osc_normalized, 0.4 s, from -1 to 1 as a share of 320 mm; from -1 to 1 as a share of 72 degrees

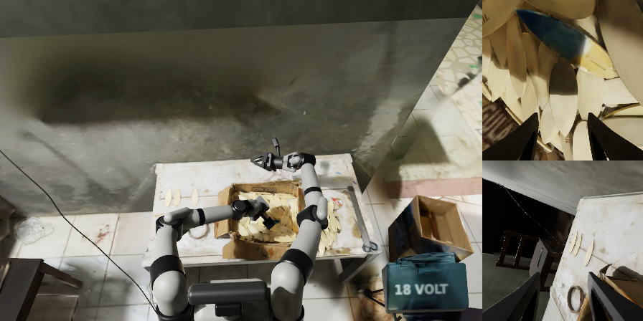R 609 -110 255, 31 91 -27, 31 -37 -88, 42. L 445 -127 76, 24 -25 -94, -52 78 -34, 43. Camera -128 -41 1332, 57 -1 -82, -4 -100 -2

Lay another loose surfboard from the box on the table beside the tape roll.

[0.000, 0.000, 0.000, 0.000, 0.000, 0.000, 0.04, 0.001, 0.004, -0.003, 0.000, 0.000, 0.000, 0.02]
